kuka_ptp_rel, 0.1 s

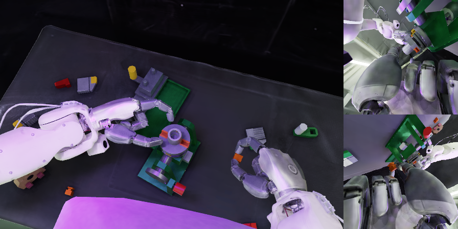R joints 43 -68 20 123 -90 -17 -31, 392 -98 141, 23 67 -70, -95 32 0, 12, tips -40 -84 195, -38 -102 196, -21 -75 99, -2 -79 92, 15 -87 82. L joints 47 -58 19 95 -67 -2 29, 401 76 185, -19 -95 -27, 98 -20 0, 46, tips -51 70 199, -49 126 200, -20 75 102, 0 77 96, 19 83 84. Camera 187 3 796, 38 9 -92, 24 -97 0

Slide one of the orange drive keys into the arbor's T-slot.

R: PTP_REL {A1 0.27, A2 0.84, A3 -0.05, A4 0.27, A5 -0.37, A6 0.33, A7 -1.12}
R: GRIP(0.0)
L: GRIP(47.5)
